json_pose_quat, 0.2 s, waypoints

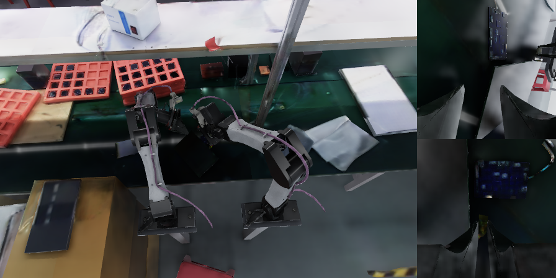R 308 22 67, 41 33 -85, 62 -78 0, 11. L 383 133 35, -9 -88 -46, -52 -35 78, 42. Camera -173 44 943, 49 -2 -87, -6 -100 -1
{"right": {"position": [0.308, 0.022, 0.067], "rotation": [0.094, -0.907, -0.317, -0.260], "gripper": 0.011}, "left": {"position": [0.383, 0.133, 0.035], "rotation": [0.509, 0.816, -0.254, 0.101], "gripper": 0.042}}

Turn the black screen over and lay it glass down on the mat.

{"right": {"gripper": 0.000}, "left": {"position": [0.369, 0.127, 0.027], "rotation": [0.508, 0.822, -0.246, 0.076], "gripper": 0.046}}
